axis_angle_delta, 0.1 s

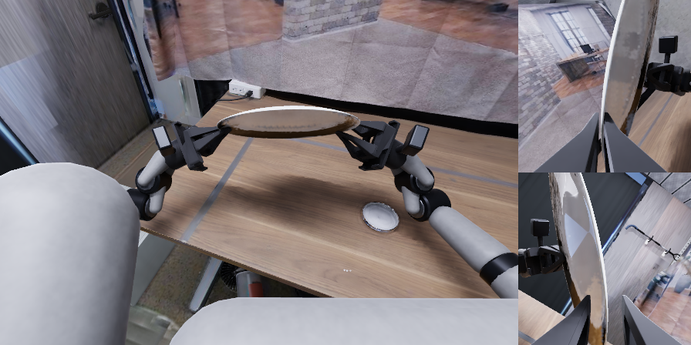R 483 -107 240, 18 89 41, 74 -40 54, 25. L 486 131 234, 18 -89 41, -75 -40 -53, 4. Base. Camera 64 60 544, 70 0 -72, 0 -100 0

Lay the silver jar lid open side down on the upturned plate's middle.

right position: -0.5 -1.7 -0.6; rotation: -0.76 0.49 0.43 0.4; gripper: 2.6
left position: 0.0 0.0 0.0; rotation: 0.45 -0.79 0.42 0.1; gripper: 0.0
base: 0.0 0.0 0.0
